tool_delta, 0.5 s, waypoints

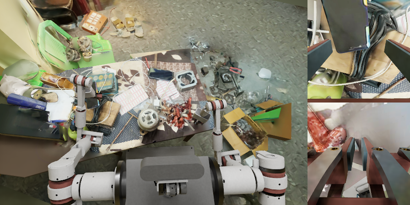R 262 1224 302, 0 100 0, 86 0 -51, 11. L -397 1129 420, -2 100 2, 100 2 7, 78. Camera 1239, -1 94 34, 100 1 0

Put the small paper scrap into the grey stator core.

R503500500500500500506 L500500500500500500500
